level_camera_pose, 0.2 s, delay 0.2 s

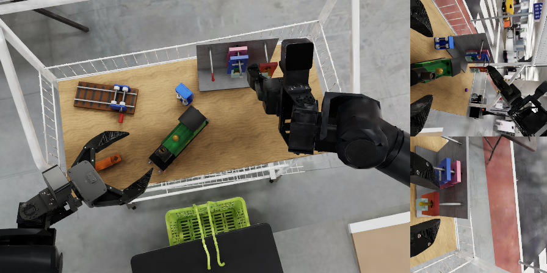R 139 795 352, -9 67 73, 99 2 10, 51. L -124 808 169, 78 25 58, 60 0 -80, 94. Camera 979, 0 97 23, 100 0 0
R535699338491567573599502510051 L469702292578525558560500420094

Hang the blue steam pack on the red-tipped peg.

R535694334491567573599502510052 L469702292578525558560499420094
